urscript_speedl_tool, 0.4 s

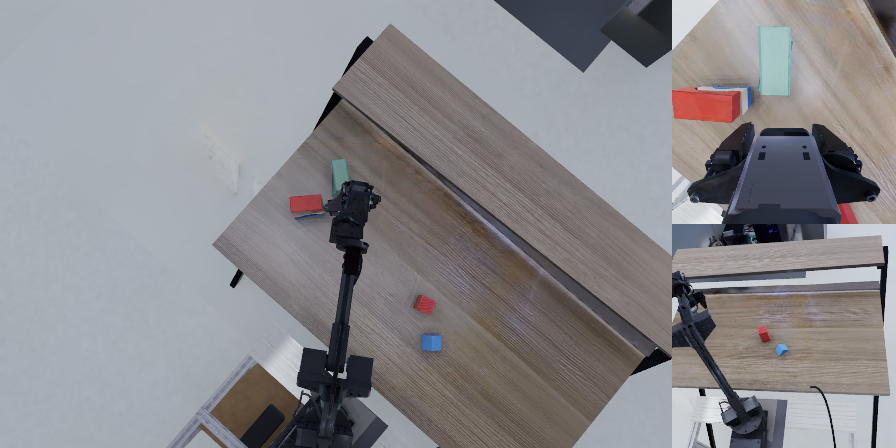R 25 1069 152, -2 99 10, 99 1 17, 56. Camera 1184, 0 99 11, 100 0 0

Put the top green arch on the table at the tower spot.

speedl(in_tool([0.122, -0.003, 0.019, -0.04, 0.02, 0.04]), a=5)
rq_move(0)
